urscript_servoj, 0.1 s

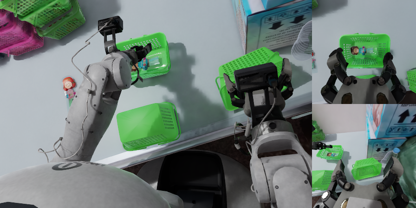R joints -129 -66 93 -136 -73 4 14, 351 -237 297, 95 17 -27, 18 -98 1, 120. L joints 75 -95 -67 -89 94 30 -58, 485 121 148, 62 9 -78, 13 -99 -1, 108. Camera 149 -203 878, 20 30 -93, 4 -95 -30
servoj([-2.2486, -1.1590, 1.6289, -2.3769, -1.2789, 0.0771, 0.2359]) # right
rq_move(0) # right
servoj([1.3114, -1.6498, -1.1676, -1.5567, 1.6394, 0.5251, -1.0154]) # left
rq_move(25) # left

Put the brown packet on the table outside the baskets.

servoj([1.2639, -1.6072, -1.1430, -1.5591, 1.6491, 0.4358, -1.1143]) # left
rq_move(110) # left
